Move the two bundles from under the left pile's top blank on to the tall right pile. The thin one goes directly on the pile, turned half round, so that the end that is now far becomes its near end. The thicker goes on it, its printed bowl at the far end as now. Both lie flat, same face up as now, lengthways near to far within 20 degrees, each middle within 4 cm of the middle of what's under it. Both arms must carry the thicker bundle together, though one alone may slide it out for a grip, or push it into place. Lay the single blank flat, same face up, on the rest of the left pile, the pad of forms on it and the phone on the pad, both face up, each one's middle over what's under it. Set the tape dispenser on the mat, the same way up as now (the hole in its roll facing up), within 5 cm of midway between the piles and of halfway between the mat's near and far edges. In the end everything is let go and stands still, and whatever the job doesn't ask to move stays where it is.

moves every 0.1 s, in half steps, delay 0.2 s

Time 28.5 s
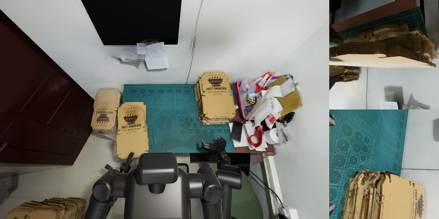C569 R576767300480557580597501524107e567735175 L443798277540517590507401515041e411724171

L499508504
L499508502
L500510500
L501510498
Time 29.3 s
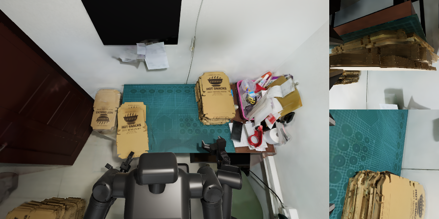C569 R576767300480557580597501524107e567735175 L443801278541517590508401515041e410727173

L500500500500500500500
hold
hold
L499506497
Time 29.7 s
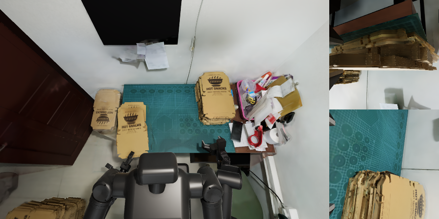C569 R576767300480557580597501524107e567735175 L443801278541517590507401515041e409727173

L499510496
L502510482
L503510465
L506510451
L506510447
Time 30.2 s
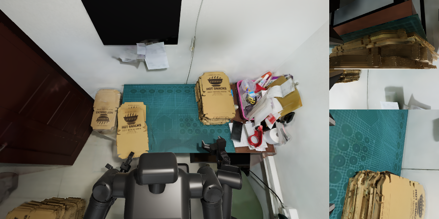C569 R576767300480557580597501524107e567735175 L444801276541515590507401513041e410726173

L505508461
L503508472
L503508473
L503496480506500496500
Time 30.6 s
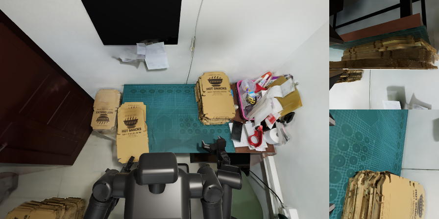C569 R576767300480557580597501524107e567735175 L444801270541515590507401513041e411723171

L502486488515500493500
L503476497520500492500
L504470501520500490500
L501482503513500494500e494506506
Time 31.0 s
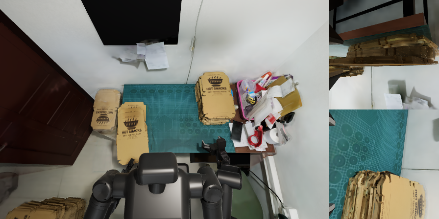C569 R576767300480557580597501524107e567735175 L445798266542505591503400504041e411723170

Le492502506
hold
hold
hold
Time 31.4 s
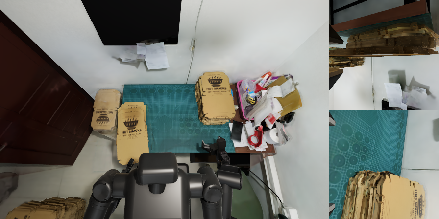C569 R576767300480557580597501524107e567735175 L445795267542499591500400499041e411724171

hold
L500500500500500500460
L500500500500500500460
L500500500500500500473
L500500500500500500493
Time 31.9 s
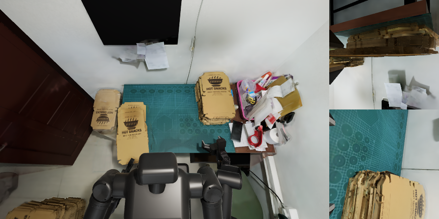C569 R576767300480557580597501524107e567735175 L445795267542499591500400499008e411724171

hold
hold
hold
L509480492
